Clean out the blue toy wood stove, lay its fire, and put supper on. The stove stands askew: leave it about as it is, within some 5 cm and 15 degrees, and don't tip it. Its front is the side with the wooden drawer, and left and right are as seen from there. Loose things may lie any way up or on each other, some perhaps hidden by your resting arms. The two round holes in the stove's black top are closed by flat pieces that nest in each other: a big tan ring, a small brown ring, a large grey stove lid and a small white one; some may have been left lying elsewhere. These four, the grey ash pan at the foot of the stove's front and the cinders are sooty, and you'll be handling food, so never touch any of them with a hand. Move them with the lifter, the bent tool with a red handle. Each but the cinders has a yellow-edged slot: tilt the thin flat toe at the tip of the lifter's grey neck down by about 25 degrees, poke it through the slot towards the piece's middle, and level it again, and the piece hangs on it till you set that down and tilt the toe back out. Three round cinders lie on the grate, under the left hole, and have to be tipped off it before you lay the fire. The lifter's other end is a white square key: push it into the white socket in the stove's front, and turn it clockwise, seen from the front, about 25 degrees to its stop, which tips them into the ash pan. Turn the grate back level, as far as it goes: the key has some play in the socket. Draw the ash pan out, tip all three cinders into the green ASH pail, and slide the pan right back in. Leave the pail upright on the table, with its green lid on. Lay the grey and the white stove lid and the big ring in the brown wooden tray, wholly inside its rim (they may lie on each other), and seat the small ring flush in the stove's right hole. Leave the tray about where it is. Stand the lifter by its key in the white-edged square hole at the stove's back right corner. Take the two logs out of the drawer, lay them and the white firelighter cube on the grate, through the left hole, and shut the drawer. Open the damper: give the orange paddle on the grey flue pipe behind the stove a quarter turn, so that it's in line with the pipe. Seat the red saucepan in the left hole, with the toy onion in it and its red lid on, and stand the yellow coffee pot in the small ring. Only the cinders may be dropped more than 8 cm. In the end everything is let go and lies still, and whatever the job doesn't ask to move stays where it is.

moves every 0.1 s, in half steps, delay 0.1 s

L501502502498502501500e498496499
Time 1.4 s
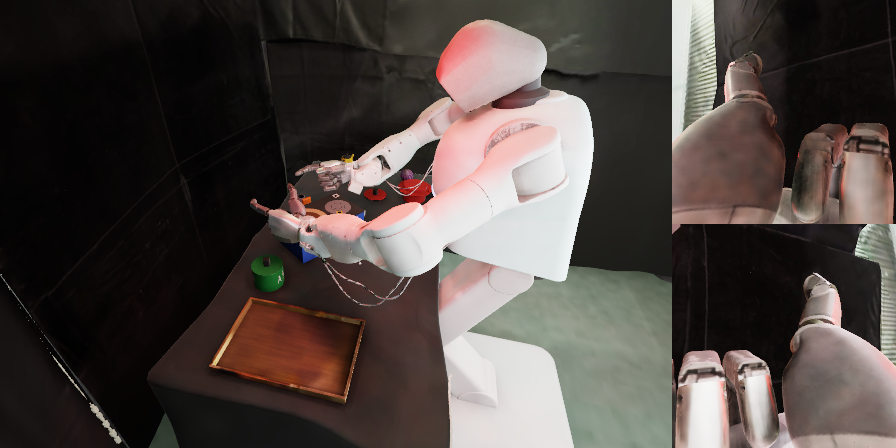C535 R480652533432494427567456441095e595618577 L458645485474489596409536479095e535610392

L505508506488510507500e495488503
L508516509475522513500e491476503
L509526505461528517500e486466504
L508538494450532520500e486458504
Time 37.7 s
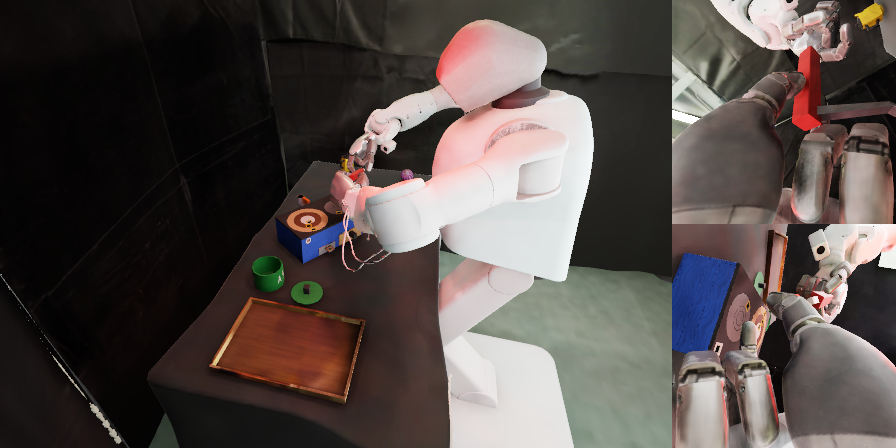C535 R525653544513543411579441483025e617595592 L516640511537521590408522533014e532596390

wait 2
L495502496499498498490e501500498
L481510488497492489490e505502491
L466518475494484477490e509504484
L453528463493476469490e514504475
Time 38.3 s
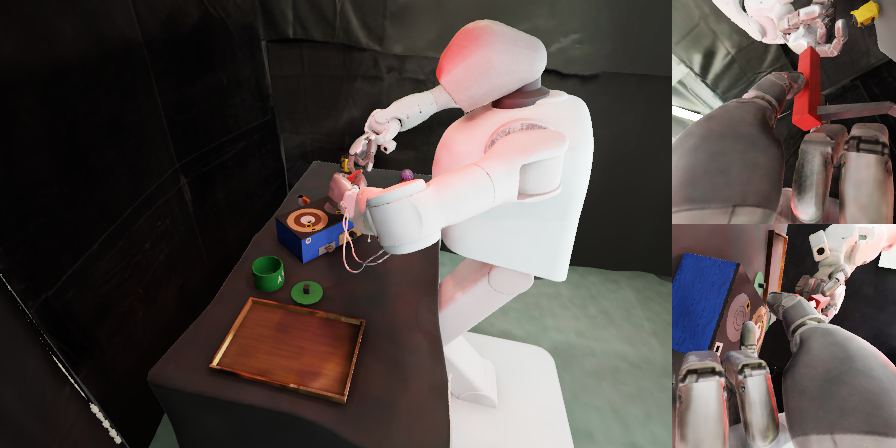C535 R525653544513543411579441483025e617595592 L513642509534520592408529528014e533596388

L444534450493470460490e518504470
L442542436492466451490e521504465
L445546427494464446490e525504460
L451548420497464443490e527504458
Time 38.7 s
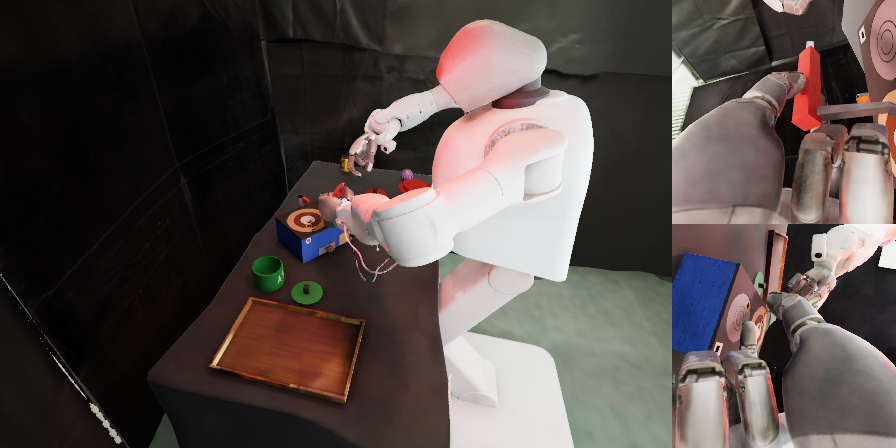C535 R525653544513543411579441483025e617595592 L501650497518517597420560504014e537597381

L459548414498464439490e529502459
L470546413502466438490e532500457
L481540417505468441490e533498460
L490532422507468444490e534496462
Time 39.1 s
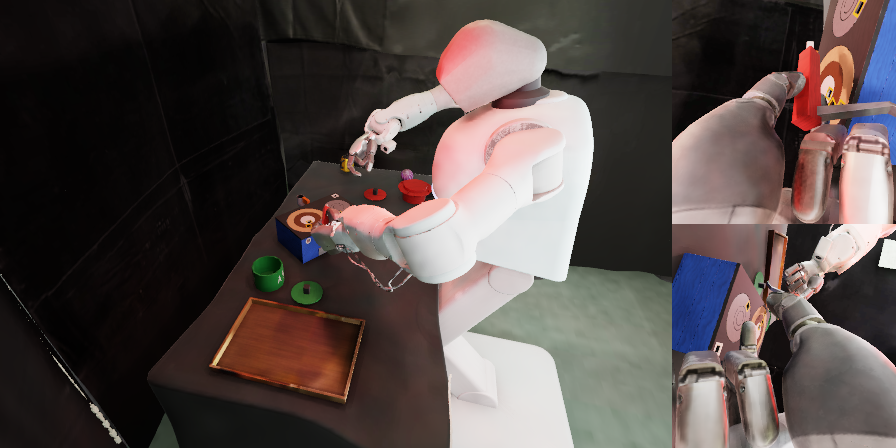C535 R525653544513543411579441483025e617595592 L494660479498513599458590488014e543597372

L494524429509470449490e533496466
L500518437512476454490e530494469
L501510448512480462490e527494475
L502504459511482470490e523494480
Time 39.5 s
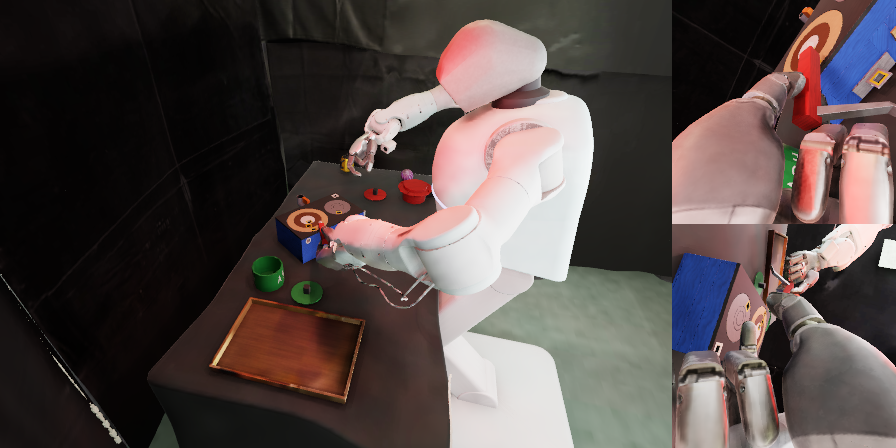C535 R525653544513543411579441483025e617595592 L493665464482508598497600491014e550596366

L502502471509488478490e517496486
L501502484504494487490e509498492
L500500494e503500497
hold
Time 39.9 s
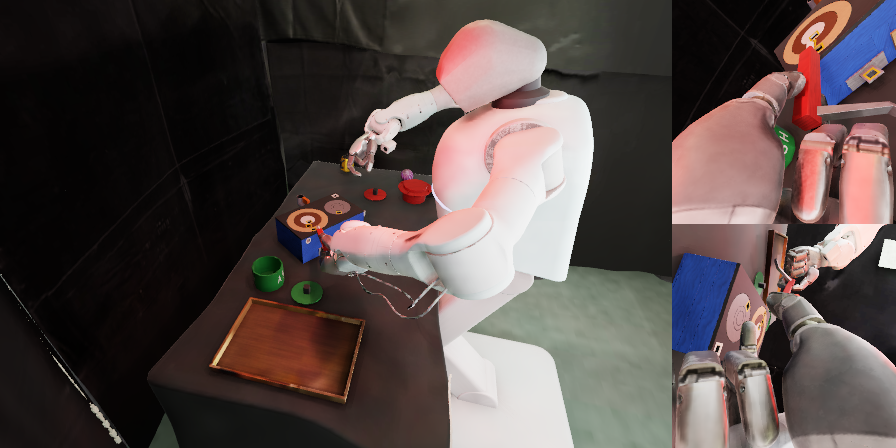C535 R525653544513543411579441483025e617595592 L493665459475506597512599497014e553595363

hold
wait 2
L502504501502498499490e500502500
L504510501507494490490e499506502
L505514504512488481490e499510504
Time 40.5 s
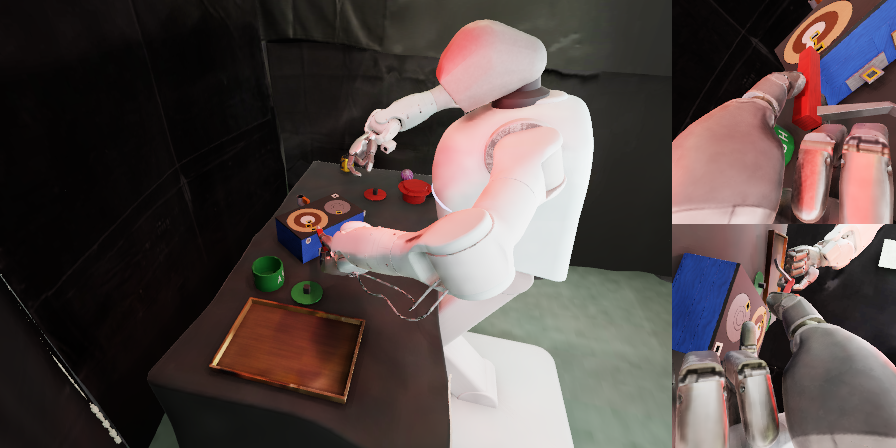C535 R525653544513543411579441483025e617595592 L494666459474505596514599498014e553596363

L507520504514482473490e499514504
L507526504518478468490e498518506
L505530504521476465490e498520506
L506532502522474463490e498520506
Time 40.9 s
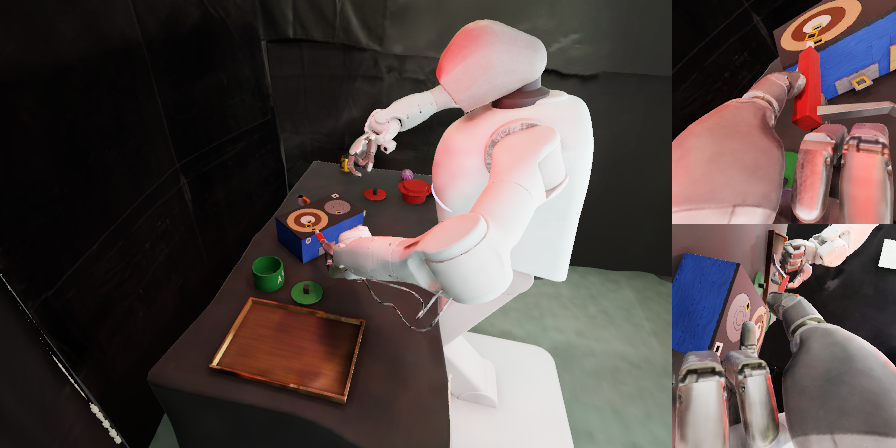C535 R525653544513543411579441483025e617595592 L495670460460500592535593515014e553599364

L504532499521472465490e500520506
L503530497518474468490e501520504
L503528497515478471490e501516504
L501522496511482478490e501512504
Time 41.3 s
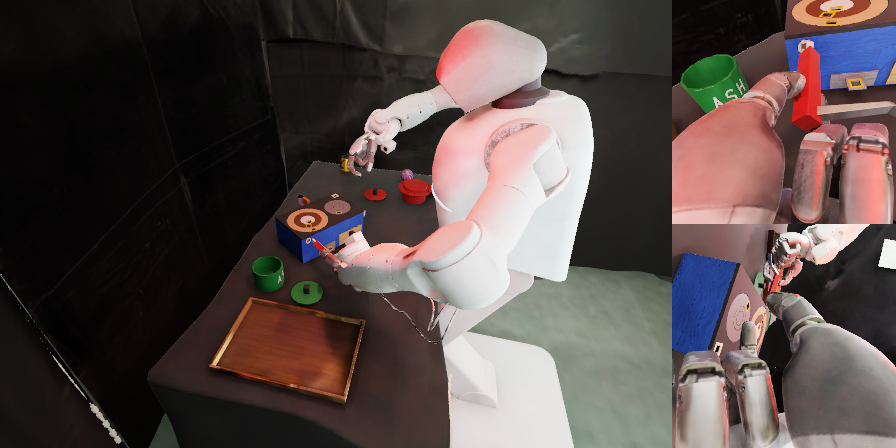C535 R525653544513543411579441483025e617595592 L496677459443500582552577537014e553603365

L501512498505490489490e501508502
Le500504500
hold
hold
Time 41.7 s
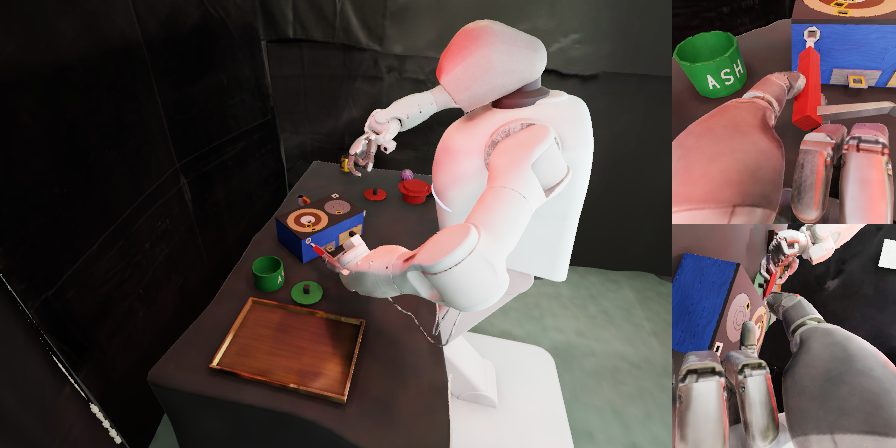C535 R525653544513543411579441483025e617595592 L496679459438502578555571543014e553604365

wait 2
L499500504
L496500507
L496500507
L496498507
L496498507
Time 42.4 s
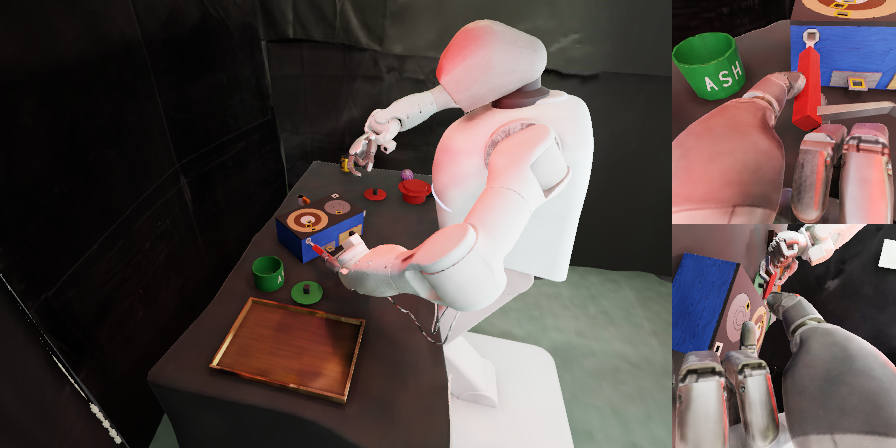C535 R525653544513543411579441483026e617595592 L495679460437502578555571543014e552605366

L496498507
L494500506
L494500506
L496500505
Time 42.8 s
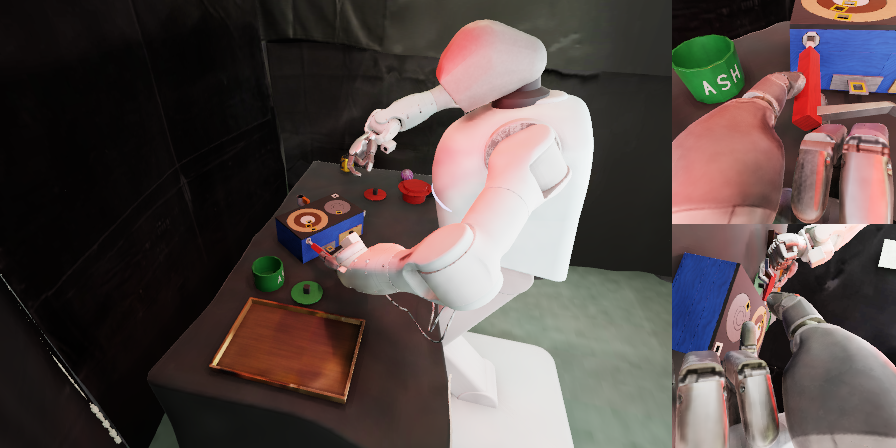C535 R525653544513543411579441483026e617595592 L494679462437502578555571543014e552605367

L496500505
L494498505
L494498505
L496500507
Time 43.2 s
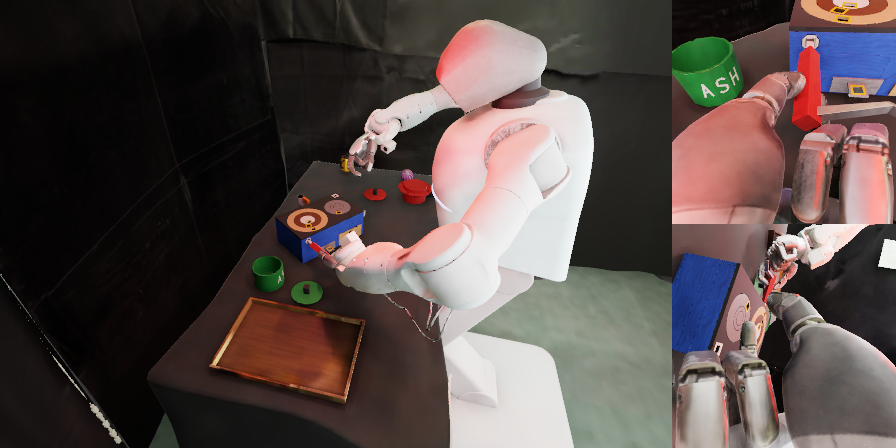C535 R525653544513543411579441483026e617595592 L493679463437501578555571543014e551606368

L496500507
L496502505
L496502505
L494500505
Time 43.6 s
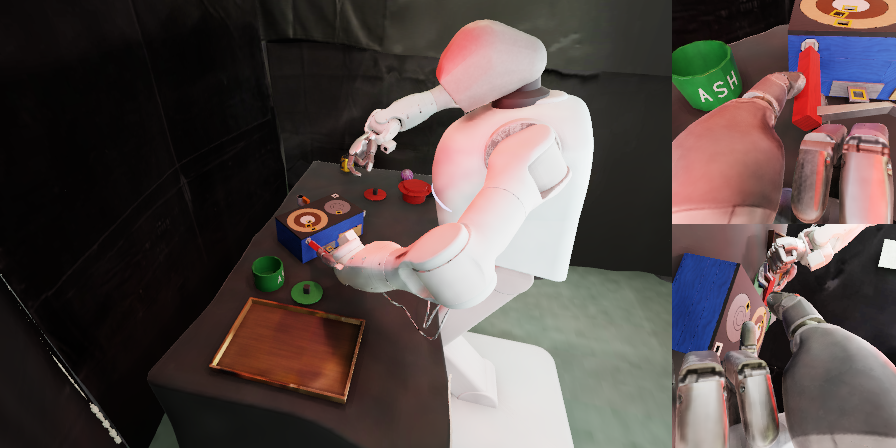C535 R525653544513543411579441483026e617595592 L492679464437501578555571543014e550606368

L494500505
hold
hold
hold
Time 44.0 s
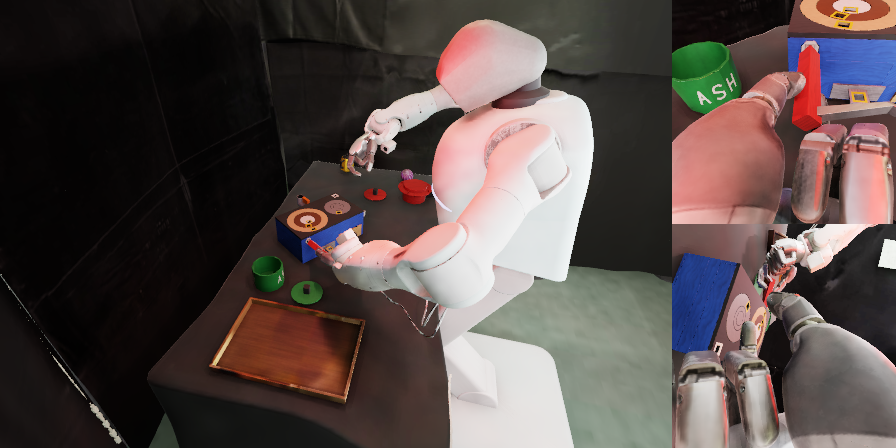C535 R525653544513543411579441483026e617595592 L492679465437501578555571543014e549607369

hold
L500500500491502510490
L498500499483502522490
L498500499480500523490
L501500498480500523490
L501500498480500525490
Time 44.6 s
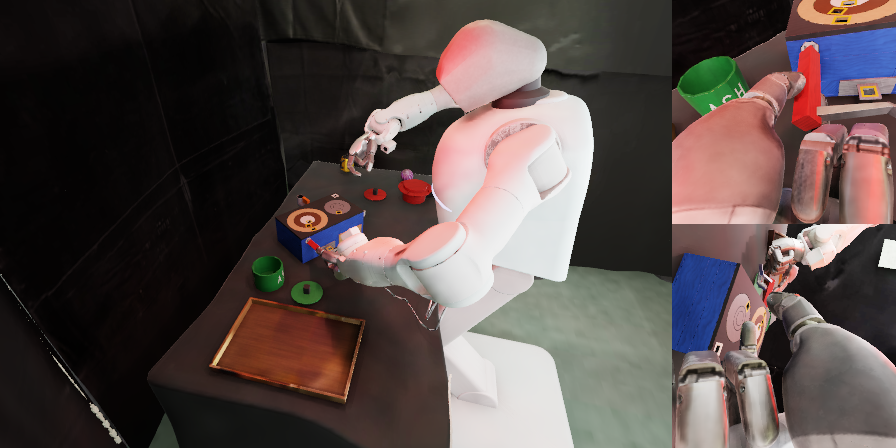C535 R525653544513543411579441483026e617595592 L491679465438502578544583533014e549606369

L500500500480500525490
L500500500480500525490
L500500500480500523490
L498500499484500518490
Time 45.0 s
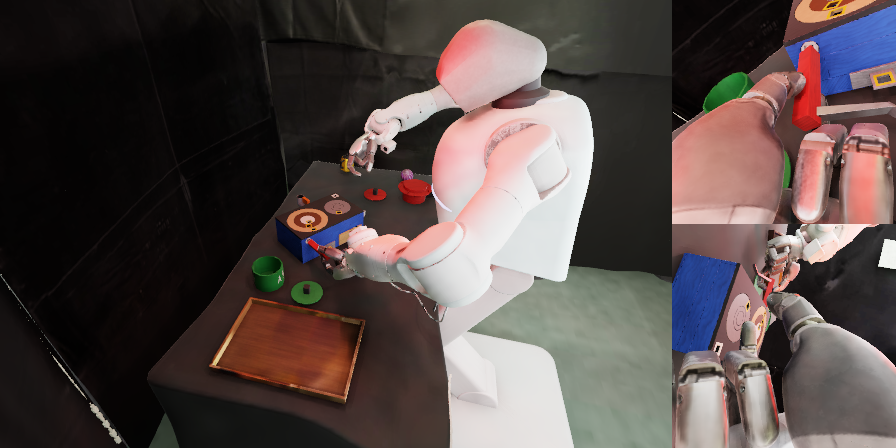C535 R525653544513543411579441483026e617595592 L491679465437502578527594519014e549607370

L499500498487500515490
L501500498490500512490
L500500500493500508490
L498500499496500505490
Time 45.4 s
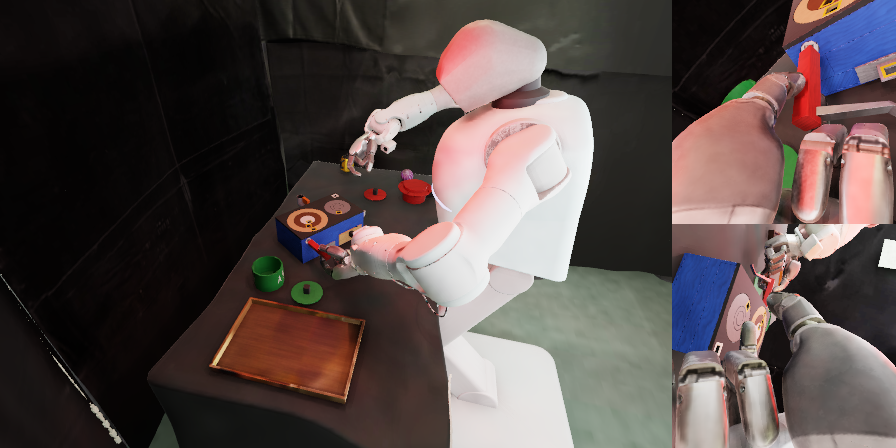C535 R525653544513543411579441483026e617595592 L491679465437502578517598511014e548608371

hold
hold
hold
L500500500509500492490
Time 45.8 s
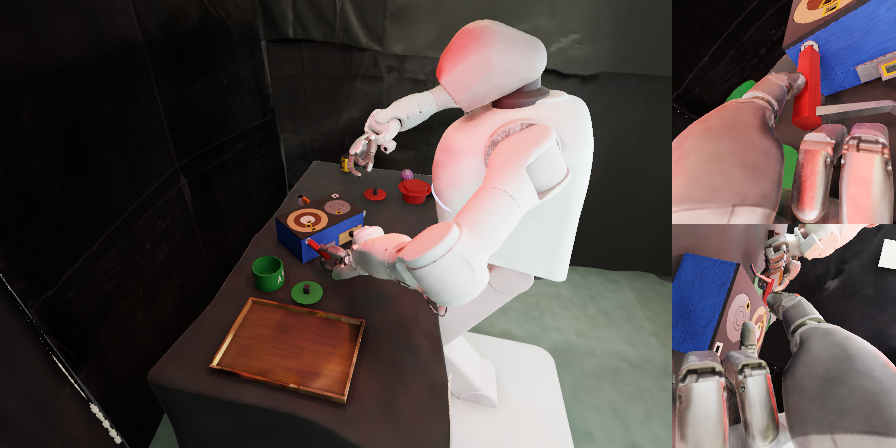C535 R525653544513543411579441483026e617595592 L491679465437502578516598510014e548608371

L500500500516500482490
L501500498520500477490
L501500498521500473490
L500498500523500472490
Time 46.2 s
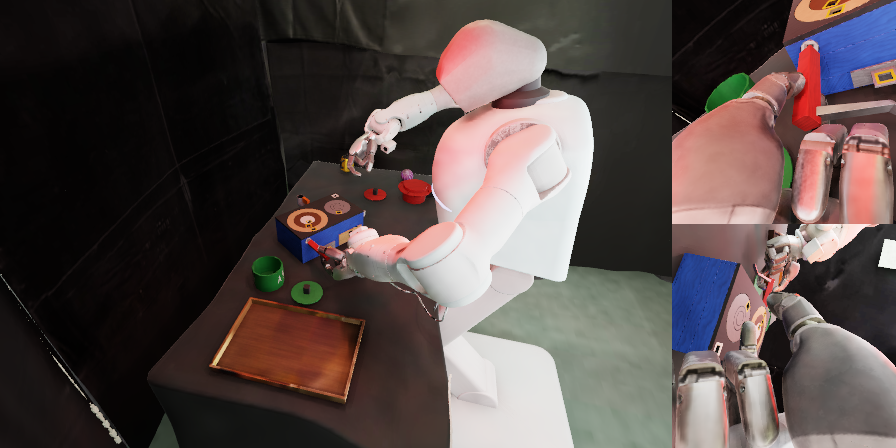C535 R525653544513543411579441483026e617595592 L491679465438502578530593522014e549607370

L500498500523500472490
L500500500523500472490
L500500500523500472490
L500500500523500473490
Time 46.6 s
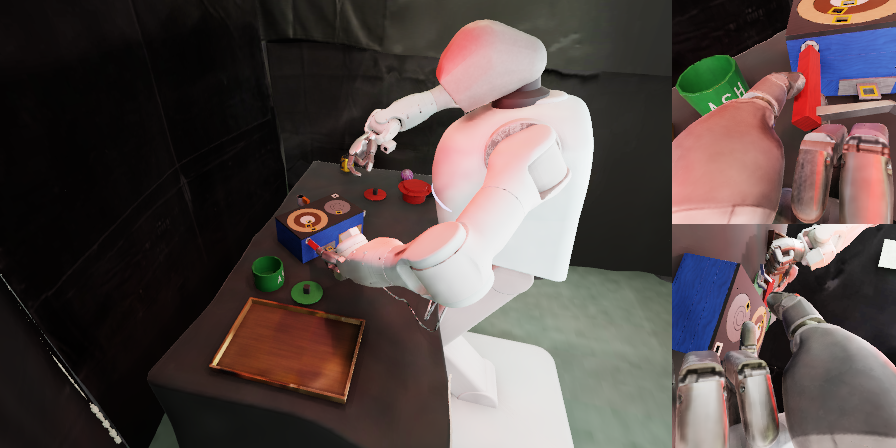C535 R525653544513543411579441483026e617595592 L492679465438502579549579537014e549606369

L500500500523500473490
L500500500520500477490
L500500500514500481490
L500498500511500485490
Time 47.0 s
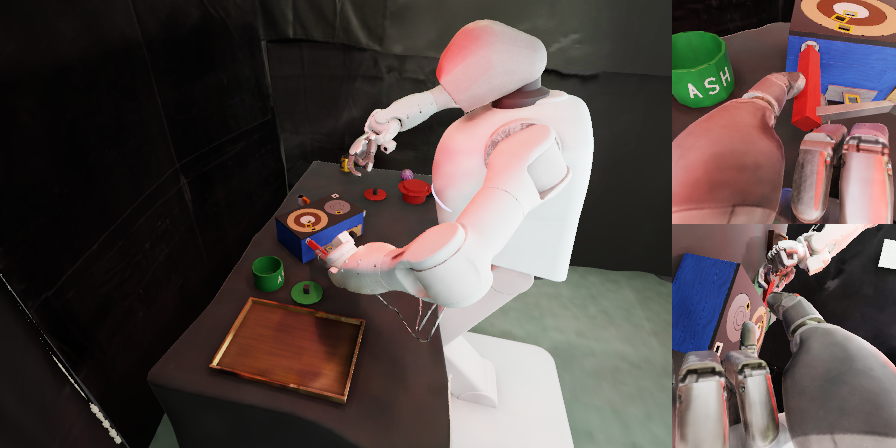C535 R525653544513543411579441483026e617595592 L492679465439501579562562547014e549607370

L500498500510500488490
L500500500506500494490
hold
L500500500496498505490
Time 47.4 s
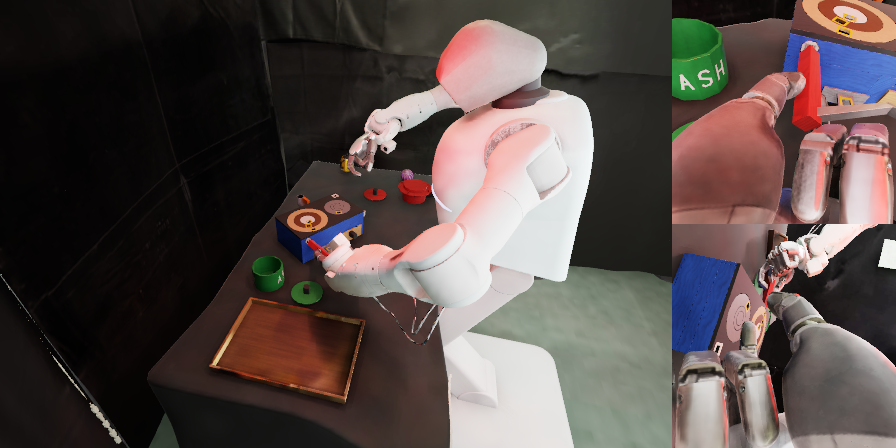C535 R525653544513543411579441483026e617595592 L492679465439501579566555550014e549608370

L500500500490498512490
L500498500487500517490
L500498500483500520490
L500500500492500512490
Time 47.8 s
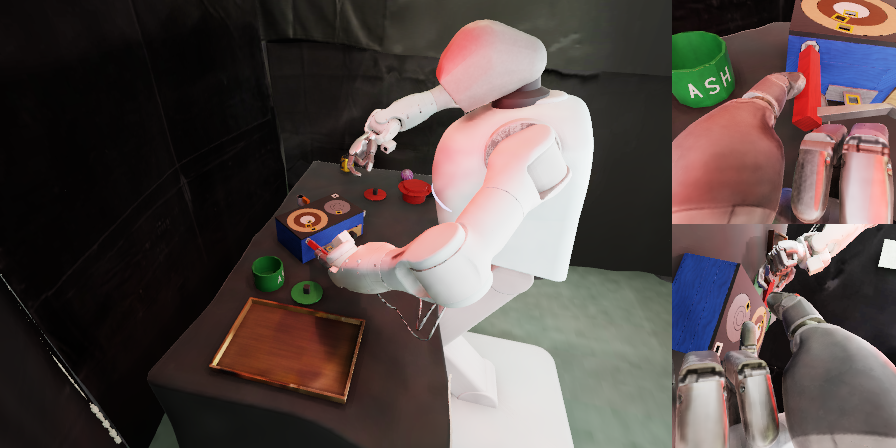C535 R525653544513543411579441483026e617595592 L491679465438502579561564547014e549607370

hold
hold
hold
L504498495
L507498492
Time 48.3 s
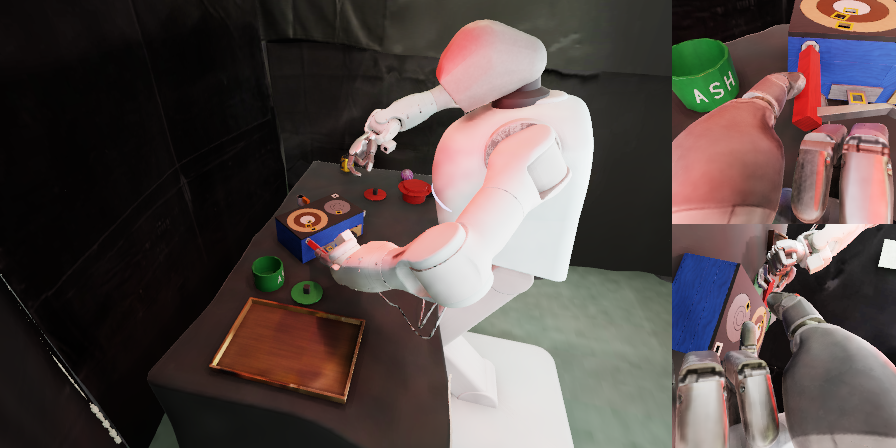C535 R525653544513543411579441483026e617595592 L492679465438501579558569544014e549607369

L507500492
L506500494
L506500494
L506500494
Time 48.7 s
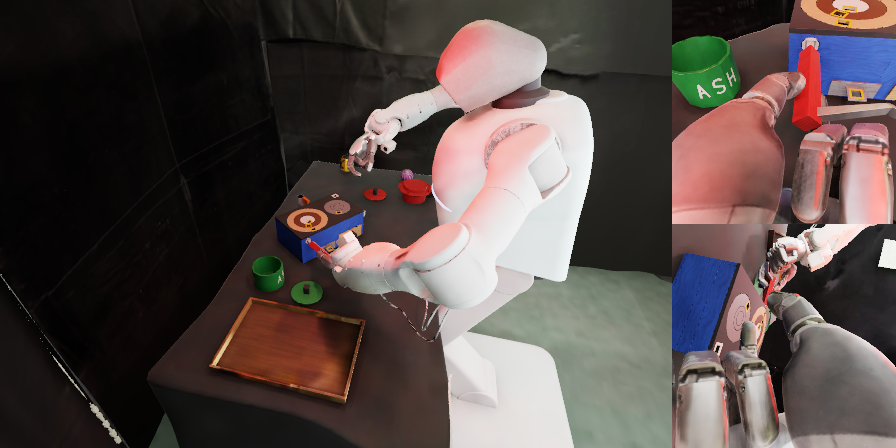C535 R525653544513543411579441483026e617595592 L493679463438501579558569544014e550606368

L506500494
L506500495
L506500495
L506498494
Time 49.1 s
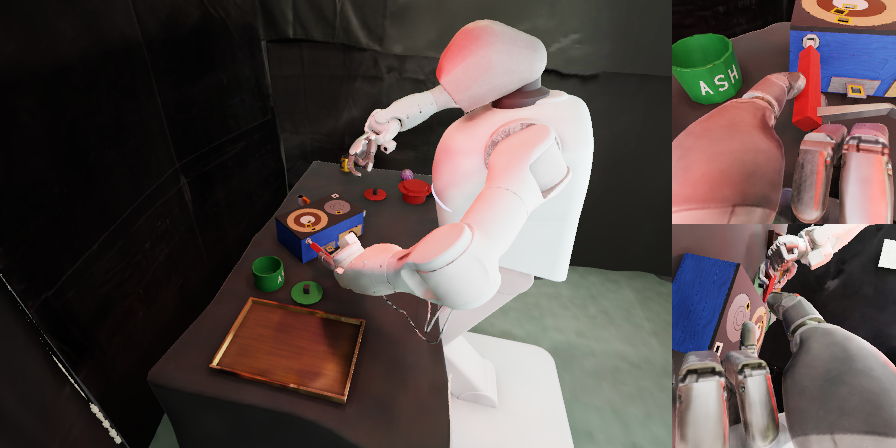C535 R525653544513543411579441483026e617595592 L494679462438501579557569544014e551606367

L506500494
L503500497
L505500497
L506500495
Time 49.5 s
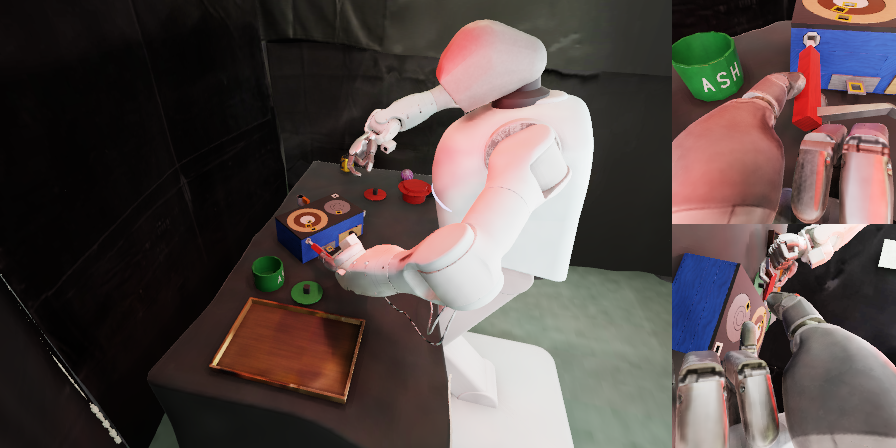C535 R525653544513543411579441483026e617595592 L495679461438501578557569544014e552605366

L506500494
L506498495
L505500497
hold
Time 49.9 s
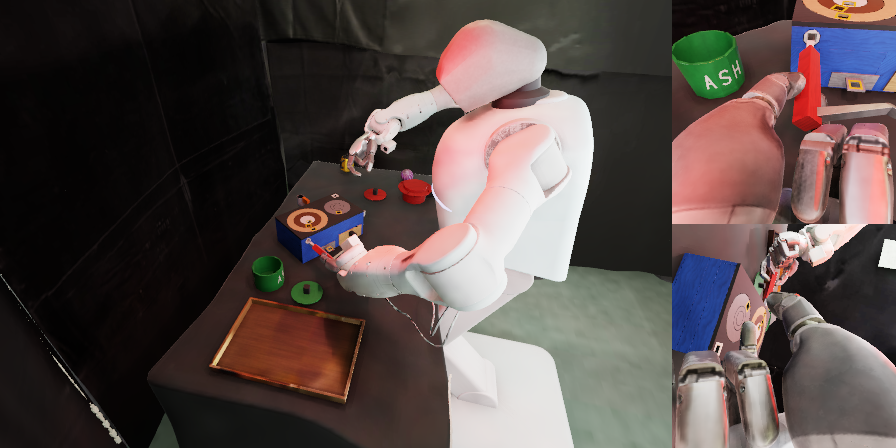C535 R525653544513543411579441483026e617595592 L495679460438501578557569544014e553605365

hold
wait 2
L519486512506502487490e506500494
L561452540522504463490e520498483
L590422555532508449490e528496477
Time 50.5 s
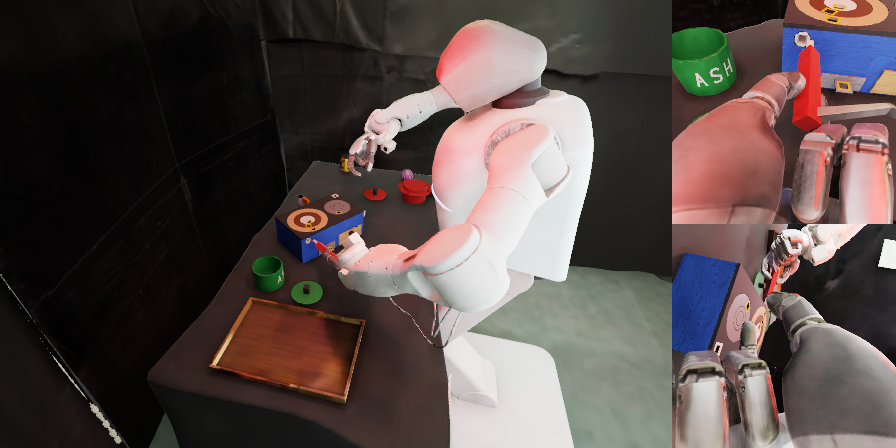C535 R525653544513543411579441483026e617595592 L500676462439503579564561547014e554604364

L573432541524510461490e524496482
L529472515509504484490e511498493
L504496501
hold
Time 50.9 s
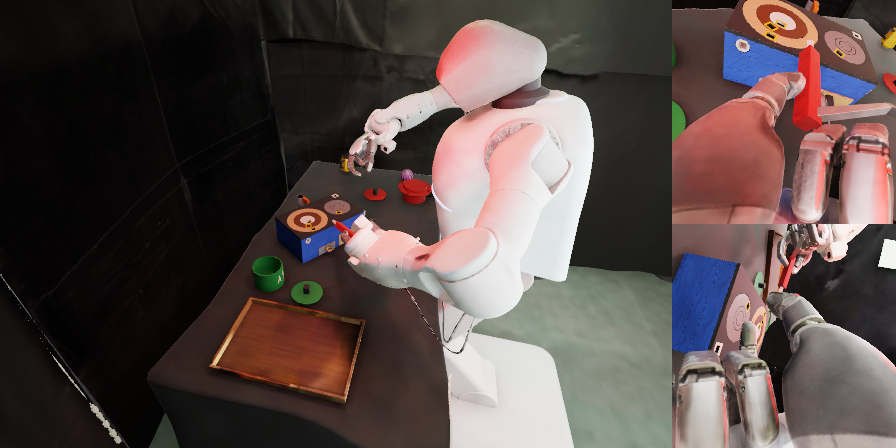C535 R525653544513543411579441483026e617595592 L511665469444504583577539551014e557604362

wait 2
L502490515504502495490e496506505
L506466556512506483490e483524520
L517436595522512469490e474542536
L527414609528518465490e472548544
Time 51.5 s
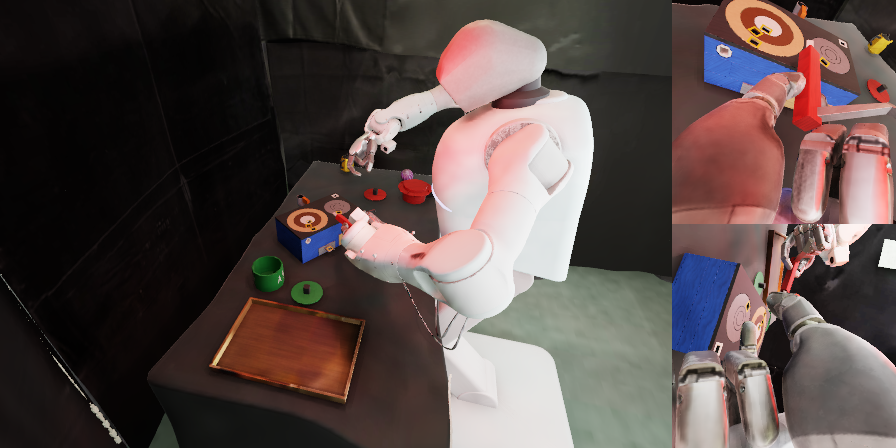C535 R525653544513543411579441483026e617595592 L512659477447504585582527550014e555607364

L532412593527518466490e476544543
L524438558518514476490e487530529
L510476522507506492490e494512513
L501496504
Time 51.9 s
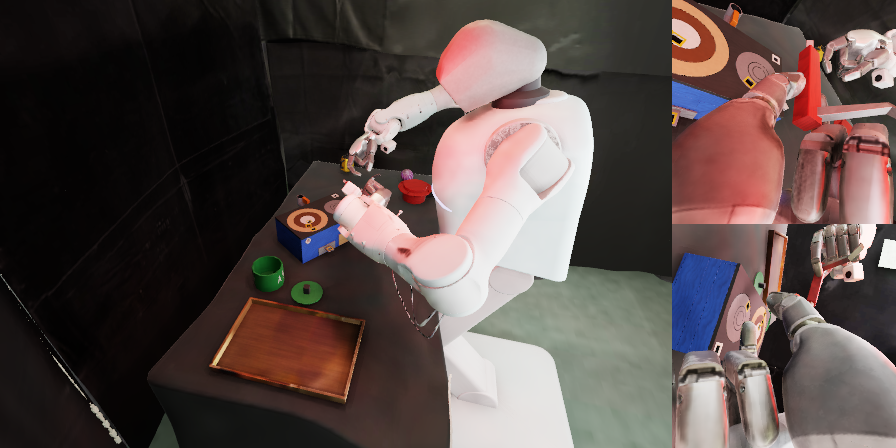C535 R525653544513543411579441483026e617595592 L517644493457501590590503543014e551615372

hold
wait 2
R498500499501500502500e500500500
R494502494506498508500e500500500
R488506490514498517500e498500499
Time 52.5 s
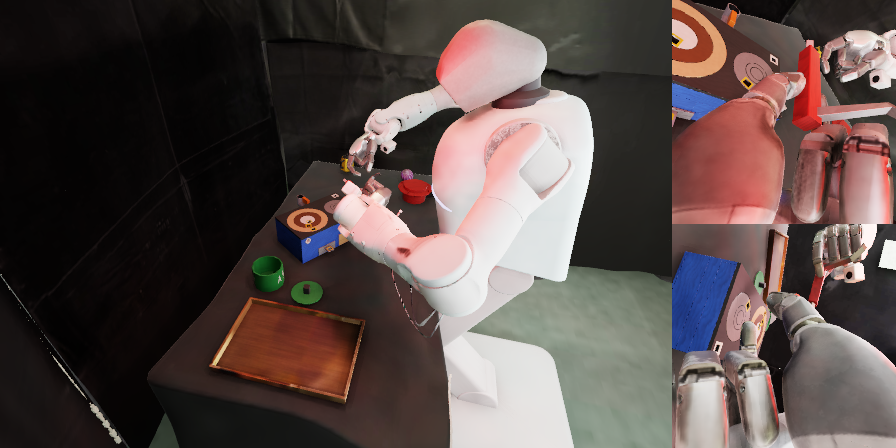C535 R525653543513545411580443483026e617595592 L517644494457501590590502543014e551615372

R484506485517496526500e500500500
R480500477521492534500e498500499
R478494470523490541500e498500499
R478484462523486549500e498500499
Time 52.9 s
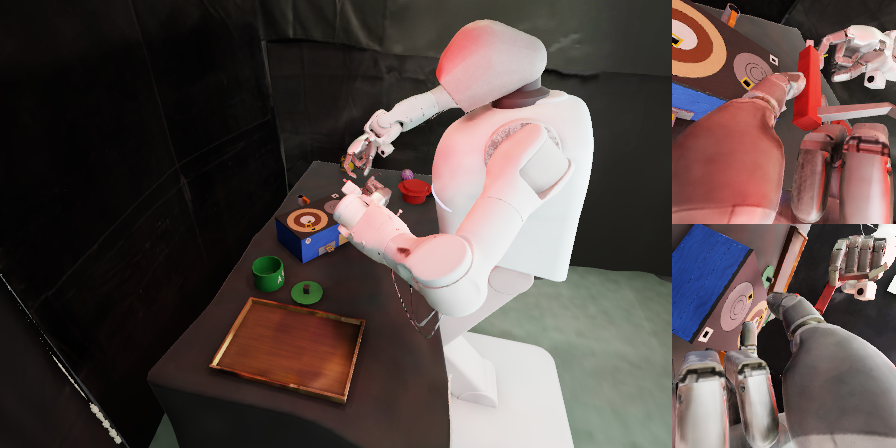C535 R521654539505559420591465480026e617595592 L517644494457500590590502543014e551615372

R483474453521482555500e498500499
R488464442520478558500e498500499
R497454434519474562500e498500499
R509448430514470563500e500500500
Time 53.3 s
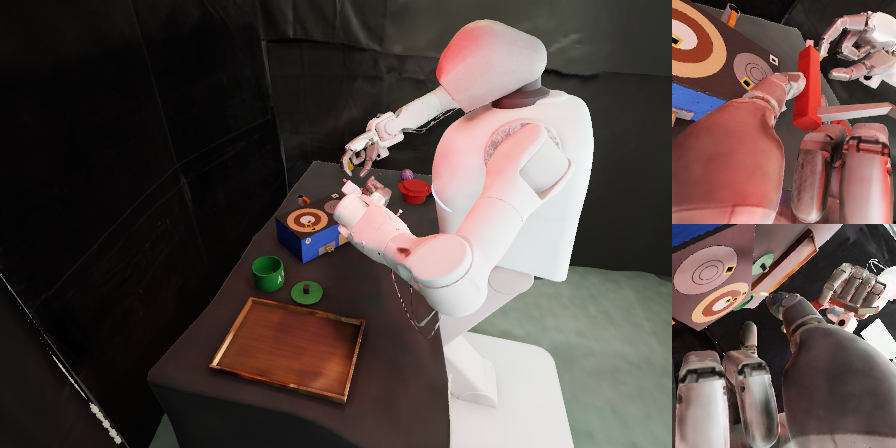C535 R518647528487570430599510492026e616595592 L517644494457500590590502543014e551615372

R520444427512468562500e500500500
R531446426509468559500e500500500
R540450431507470552500e500500500
R543456440505472545500e500500500
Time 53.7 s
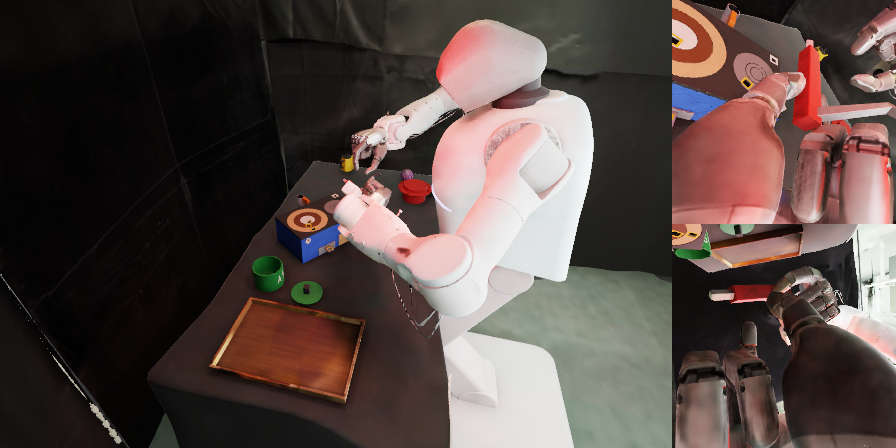C535 R523635512471567431582554518026e616595592 L517644494457500590590502543014e551615372

R540464452503476539500e498500499
R531476466502482528500e498500499
R518486481502488515500e498500499
R507496492500496506500e498500499
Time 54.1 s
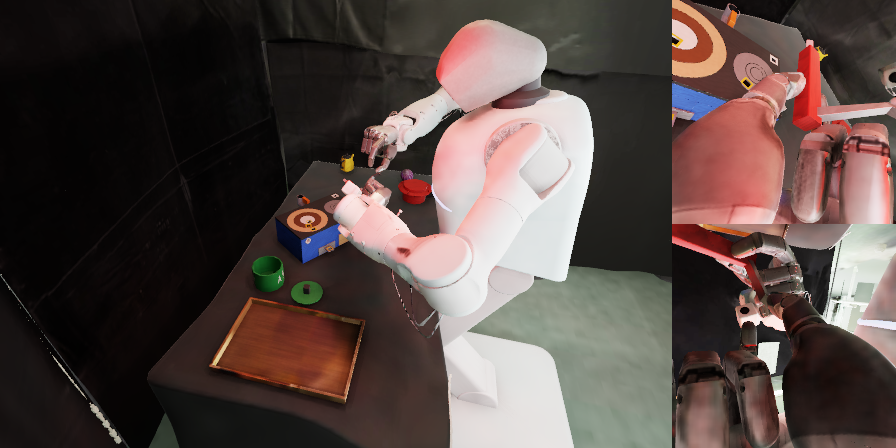C535 R531628503466560428562572531026e616595592 L517644494457500590590502543014e551615372

hold
hold
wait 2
R497504495
R495510488
